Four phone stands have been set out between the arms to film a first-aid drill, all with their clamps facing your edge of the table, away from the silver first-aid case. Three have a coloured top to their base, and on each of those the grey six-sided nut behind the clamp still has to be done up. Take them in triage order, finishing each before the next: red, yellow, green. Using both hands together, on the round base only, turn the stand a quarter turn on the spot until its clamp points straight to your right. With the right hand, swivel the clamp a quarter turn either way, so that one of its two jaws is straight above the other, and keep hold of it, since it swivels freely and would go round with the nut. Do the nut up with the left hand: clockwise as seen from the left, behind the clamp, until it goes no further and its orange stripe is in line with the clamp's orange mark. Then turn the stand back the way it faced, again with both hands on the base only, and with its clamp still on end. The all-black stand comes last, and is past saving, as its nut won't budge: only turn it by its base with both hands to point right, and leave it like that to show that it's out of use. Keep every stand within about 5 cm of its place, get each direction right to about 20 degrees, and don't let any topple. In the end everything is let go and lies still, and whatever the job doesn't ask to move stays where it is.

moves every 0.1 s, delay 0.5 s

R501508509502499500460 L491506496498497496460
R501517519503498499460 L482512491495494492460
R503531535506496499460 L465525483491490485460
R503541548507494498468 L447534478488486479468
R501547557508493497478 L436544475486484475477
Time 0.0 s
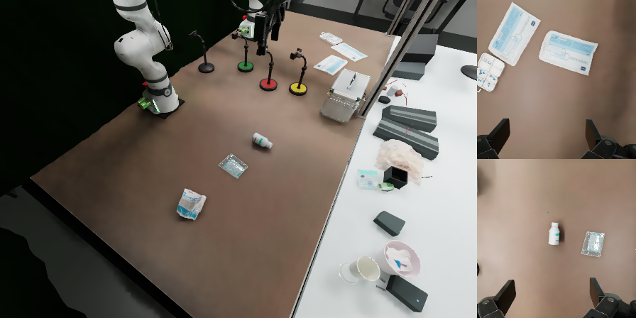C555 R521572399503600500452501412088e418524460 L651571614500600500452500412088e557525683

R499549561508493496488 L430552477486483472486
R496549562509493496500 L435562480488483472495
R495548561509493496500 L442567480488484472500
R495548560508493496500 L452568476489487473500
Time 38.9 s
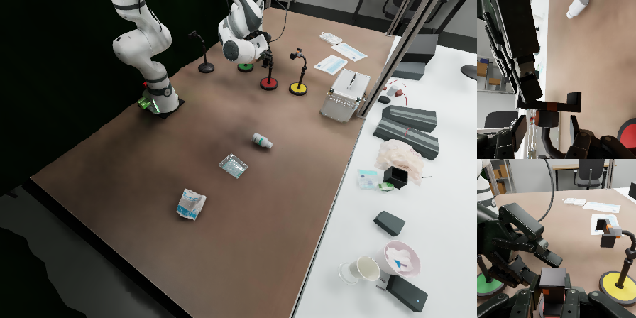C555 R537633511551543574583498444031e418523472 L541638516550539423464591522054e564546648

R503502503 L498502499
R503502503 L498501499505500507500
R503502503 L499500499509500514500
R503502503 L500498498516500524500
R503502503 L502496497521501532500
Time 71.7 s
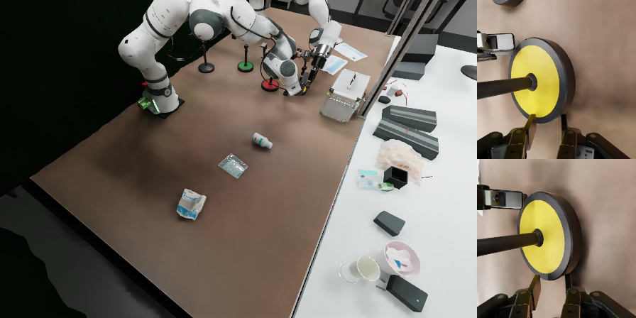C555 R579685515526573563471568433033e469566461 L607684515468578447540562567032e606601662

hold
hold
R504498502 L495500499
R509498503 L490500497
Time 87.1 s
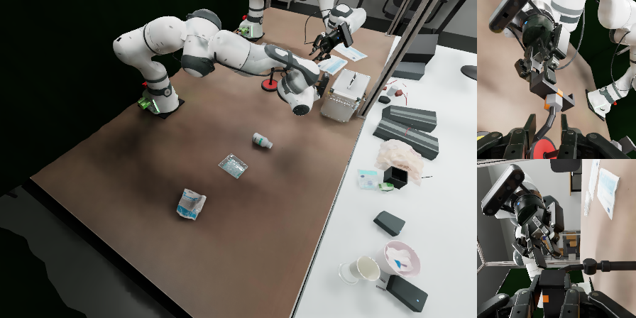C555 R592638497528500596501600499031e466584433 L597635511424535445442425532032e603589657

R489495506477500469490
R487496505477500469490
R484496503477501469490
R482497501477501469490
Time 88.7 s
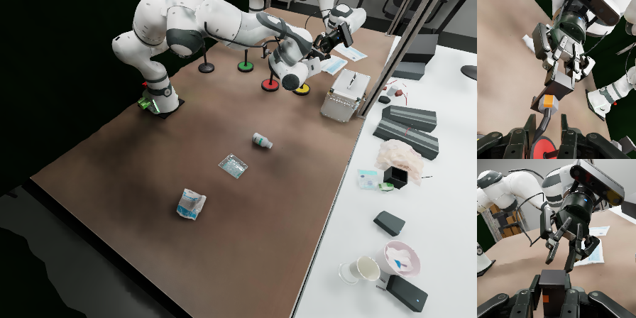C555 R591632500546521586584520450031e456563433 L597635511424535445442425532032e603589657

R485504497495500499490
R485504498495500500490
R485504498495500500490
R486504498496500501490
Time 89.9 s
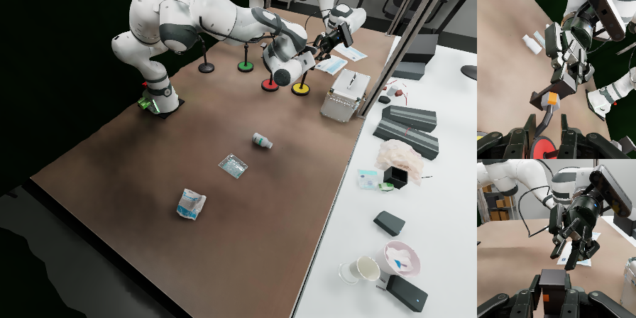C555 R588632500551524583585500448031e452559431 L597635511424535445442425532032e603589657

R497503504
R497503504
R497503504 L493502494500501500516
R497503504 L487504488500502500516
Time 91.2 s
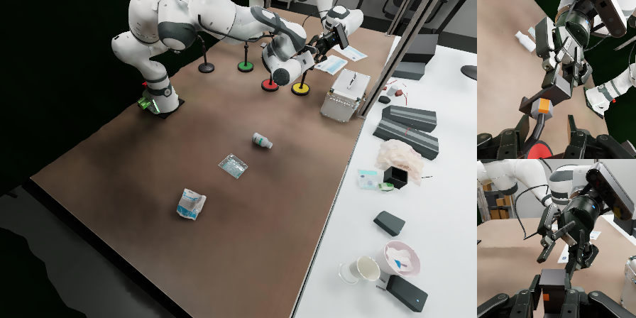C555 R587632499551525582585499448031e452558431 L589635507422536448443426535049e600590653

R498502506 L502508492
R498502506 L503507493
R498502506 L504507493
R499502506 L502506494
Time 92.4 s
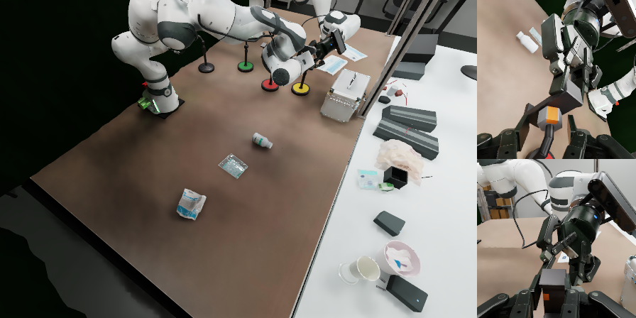C555 R587632499551525582585499448031e451558431 L587639502423535447443426534049e598593649

R499502506 L498498503
R499502506 L498498503
R499502506 L499498503
R499502506 L499498502
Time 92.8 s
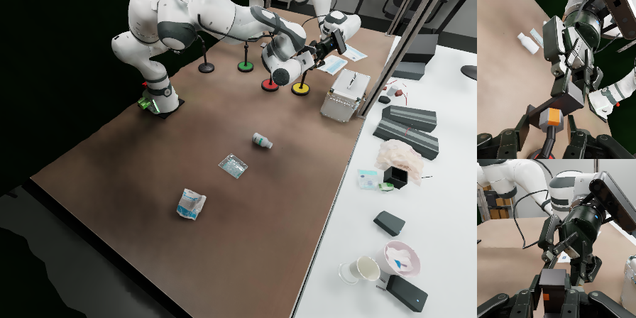C555 R587632499551525582585499448031e451558431 L588639502423535447443426534049e598594649

R499502506 L500498502
R499502506 L500499502
R499502506 L501499502
R499502506 L501500502
R499502506
R499502506
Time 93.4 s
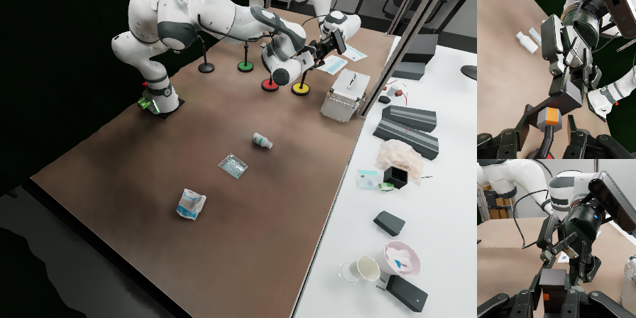C555 R587632499551525582585499448031e451558431 L587638502423535447443425534049e598594649

R499502506 L499500501501500500460
R499502506 L498500501501500500460
R499502506 L498500501500500500460
R499502506 L499501500500500500465
R499502506 L499501500500500500472
R499502506 L499501500500500500472
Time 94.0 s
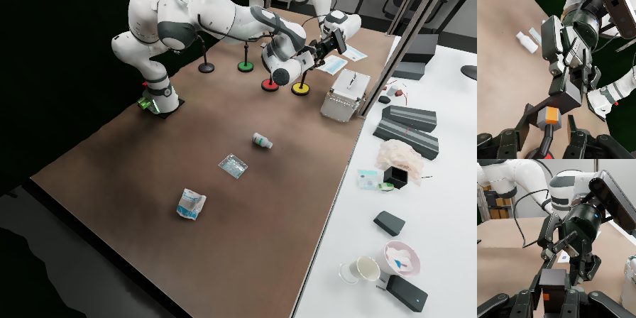C555 R587632499551525582585499448031e451558431 L588638503423535447443425534047e598593649

R499502506 L499501500500500500472
R499502506
R499502506
R499502505
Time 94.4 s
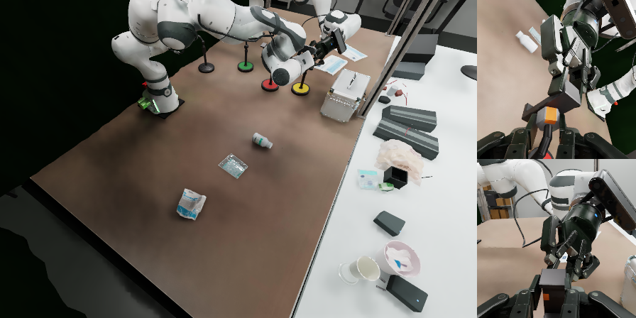C555 R586632499551525582585499448031e451558431 L588638503422535447443425534029e598593649

R499502505
R499502505
R499502505
R499503505 L500501500498500496490
R499502505 L500501499495500492490
R499503505 L500501499491500485490
R500503505 L501501499487500479490
R500502505 L501501499485500476490
R500502505 L501501500484500475490
R500502506 L501501500484499474490
R500502506 L501501500484499474490
R500502506 L501501500484499474490
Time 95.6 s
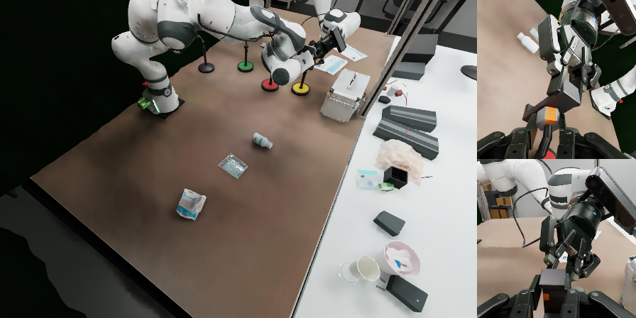C555 R586632499551526582585499448031e451558431 L587638503425538446438431537029e599591651

R500502506 L501500500484499474490
R500502506 L501500500484499474490
R500502506 L501500500484500474490
R500502506 L501500500484500474490
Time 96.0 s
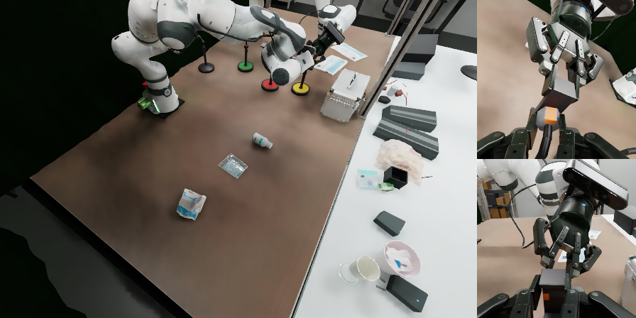C555 R586632499551526582585499448031e451558431 L588638502435546440425453546029e601585656

R500502506 L501500500484500474490
R500502506 L501500500484500474490
R500502505 L501500500484499474490
R501502505 L501500500485499474490
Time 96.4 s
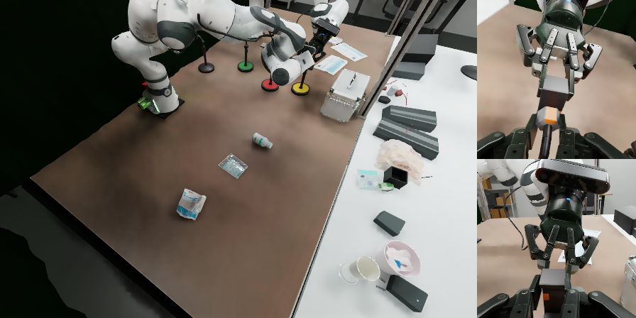C555 R586632499551526582585499448031e451558431 L588638502447552433416480551029e602580660

R501502505 L501500500485499474490
R501502505 L501500500485500474490
R501503504 L501500499485500474490
R502503504 L501500499485499474490
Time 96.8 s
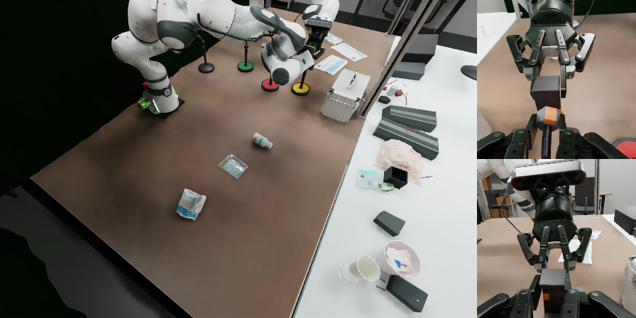C555 R586632499551526582585499448031e451558431 L588638502460552425415510552029e603577663

R502503503 L502500499486499474490
R502503503 L501500498486499474490
R502503503 L501500498486499474490
R502503503 L501500498490500481490
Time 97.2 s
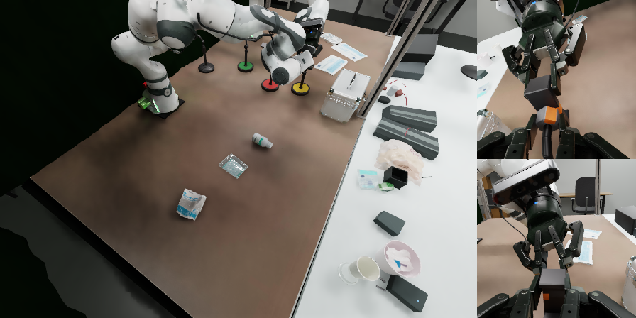C555 R586632500550526582585499448031e451557431 L588638502473548417421538548029e602576663

R502503503 L501500499494500488490
R502503503 L501501499497500493490
R502503503 L501501499498500495490
R502503503 L501501499499500496490
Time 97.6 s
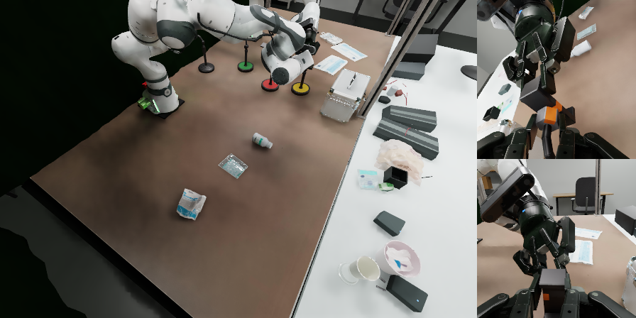C555 R586632500550526582586499448031e451557431 L588638502484540410433562540029e600575660

R502503503 L501501499499500496490
R502503503
R502503503
R502503503
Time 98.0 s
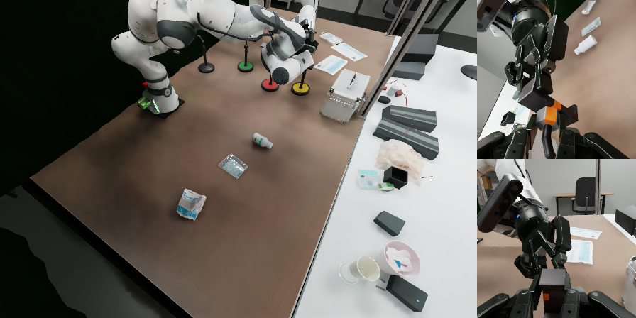C555 R586632500550526582586499448031e451557431 L588638502488536407440571535029e599575658

R502503503 L500501499501500500526
R502503503 L500501499501500500526
R502503503 L500501499501500500526
R502503503 L500498498500500501518
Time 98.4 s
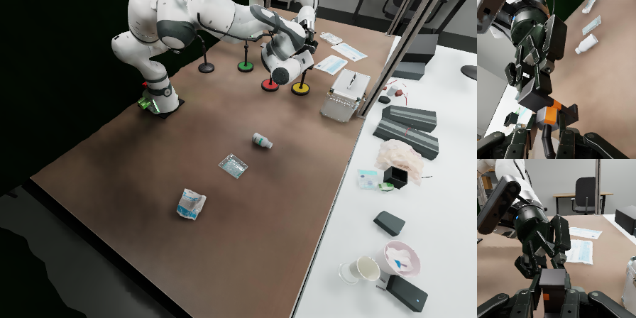C555 R586632500550526582585499448031e451557431 L589638502489535407441573534029e598575657

R502503504 L500495497499500501509
R502503504 L500494497
R502503504 L500495497
R502503504 L500495497
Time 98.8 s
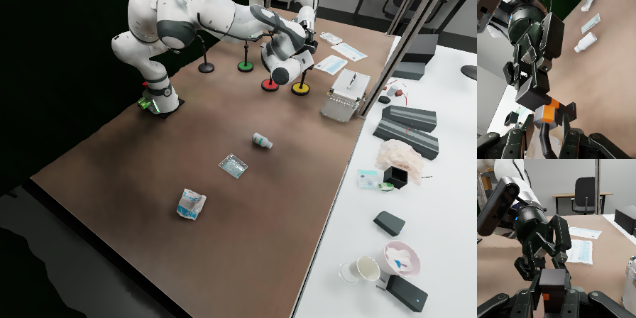C555 R586632500551526582585499448031e451557431 L589639503490536407443574535041e598574657

R502503504 L500496498
R502503504 L501498498
R502503504
R502503504
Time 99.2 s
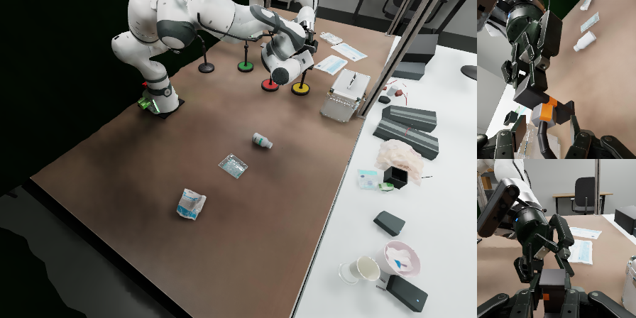C555 R586632500551526582585499448031e451557431 L589639503490536407443574535055e598574656

R502503504
R502503504 L501502500
R502503504 L500502500505500508500
R502503504 L500502500509500514500
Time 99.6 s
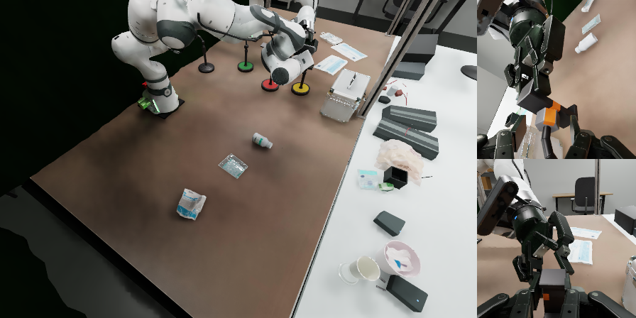C555 R586632500551526582585499448031e451557431 L588638502490535407443574535055e598574656

R502503504 L500501500515500525500
R502503504 L501499500519499533500
R502503504 L501499500522499539500
R502503504 L500499500523498542500
R502503504 L499500498521498538500
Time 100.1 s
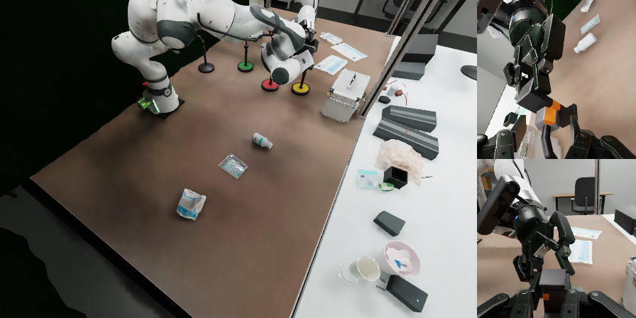C555 R586632500551526582585499448031e451557431 L588638502488537408441572537055e598574657

R502503504 L497501496518498535500
R502503504 L496501495514498527500
R502503504 L496502494511498522500
R502503504 L496502494506499515500
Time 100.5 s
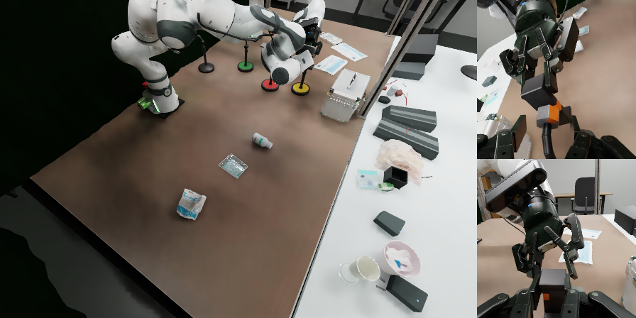C555 R586632500551526582585499448031e451557431 L589638503475550417423542549055e601573662

R502503504 L496502493503499509500
R502503504 L496502493501499505500
R502503504 L495502493501499504500
R502503504 L496501494501499503500
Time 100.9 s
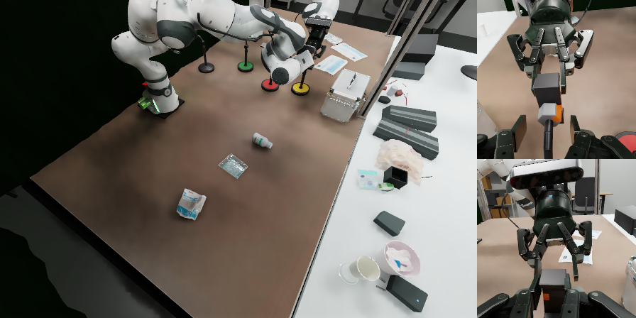C555 R586632500551526582585499448031e451557431 L589638504459554426415507552055e602575664

R502503504 L496501494501499503500
R502503504 L497501495
R502503504 L499501497
R502503504 L500502499
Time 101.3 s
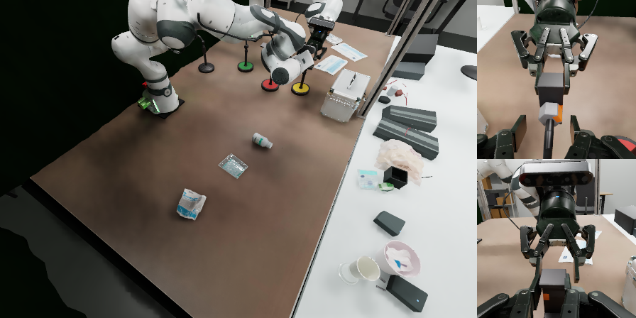C555 R586632500551526582585499448031e451557431 L589638504455553428415498552055e603577664

R502503504 L502502500
R502503504 L502502501
R502503504 L501501501
R502503504
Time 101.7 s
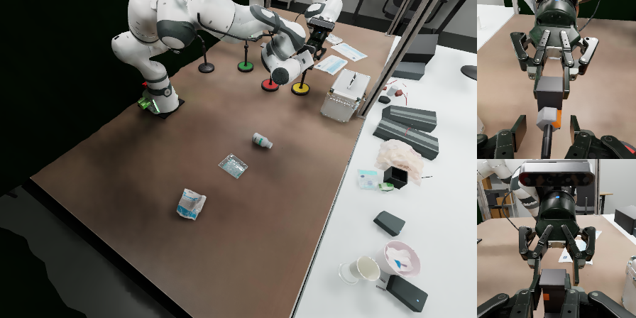C555 R586632500551526582585499448031e451557431 L588638503454552428414496551055e603578663

R502503504
R502503504
R502503504
R502503504 L500501501500500499460
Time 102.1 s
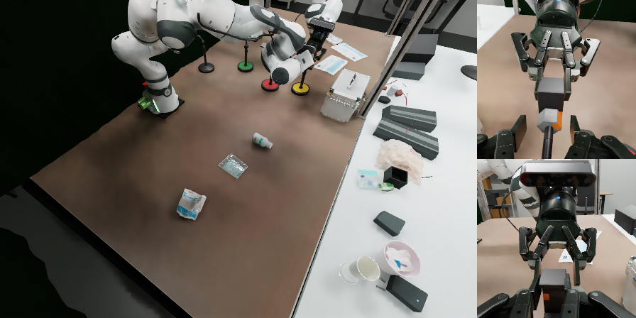C555 R586632500551526582585499448031e451557431 L588638502454552428414495551055e603578662

R502503504 L500501501500500499460
R502503504 L500500501500500499460
R502503504 L500500501500500499460
R501503504 L500500501500500499467
R501502505 L501500501500500499471
R501502505 L501500501500500499471
R501502505 L501500501500500499471
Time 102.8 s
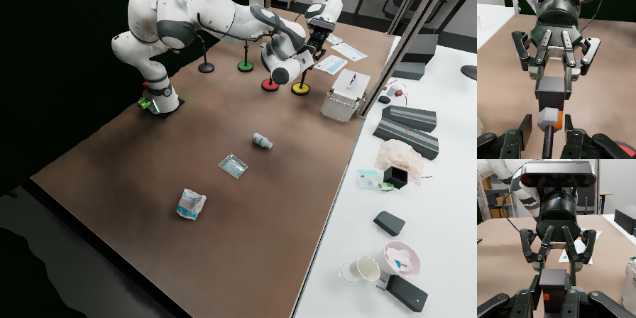C555 R586632500551526582585499448031e451557431 L588638502454552428414495551038e603578662

R501502505
R501502505
R501502505
R501502505
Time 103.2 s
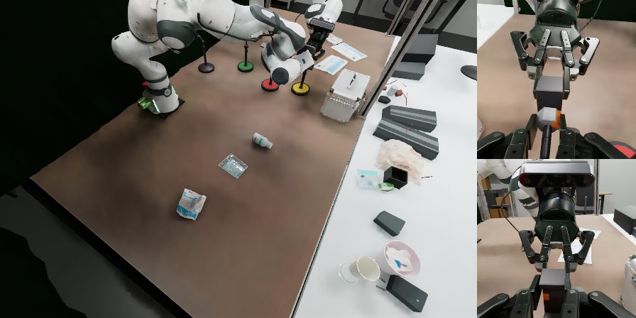C555 R586632499551526582585499447031e451557431 L588639502454552428414495551029e603578662

R501502505
R501502505
R501502505 L501500501498500496490
R501502505 L501500501496500492490
R501502505 L501500500492500486490
R501502505 L501500500489500481490
R501502505 L501500500487500479490
R501502505 L501499501486500478490
R500502505 L501499501485500478490
R500502506 L500499501485500478490
R500502505 L500499501485499478490
R500502505 L500499501485499478490
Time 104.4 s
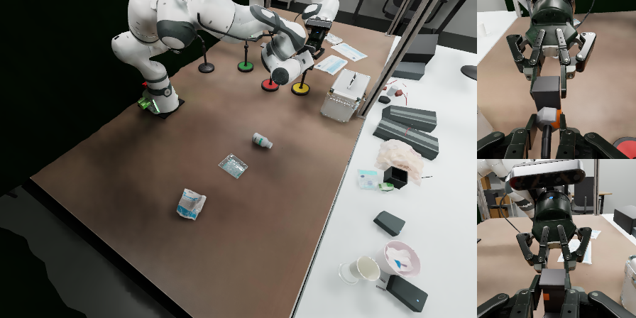C555 R586632499551526582585499447031e451557431 L588639502461553425415510552029e602576662

R501502505 L500499501485499477490
R501502504 L500500500500500500490
R501502504 L500500500500500500490
R501502504
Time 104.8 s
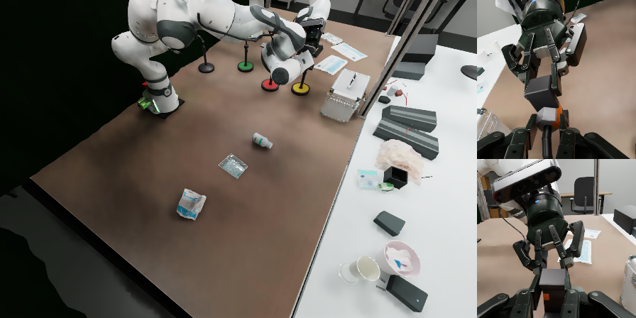C555 R586632499551526582585499447031e451557431 L588638502472550418420535549029e601575662

R501502504
R501502504
R501501503501499501518 L500500500500500501519
R500501502501499501518 L500500500500500501519
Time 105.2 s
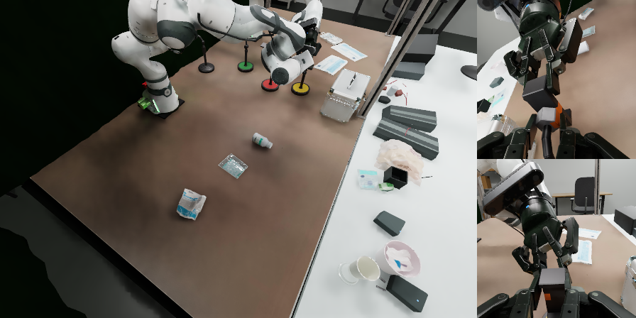C555 R586632500551526582585499448031e451557431 L589638502480545413425550543030e600574661

R500501501501499501518 L500500500500500501519
R501498500501499500511 L498500500500500501512
R503493499 L496500499
R504489498 L495500499
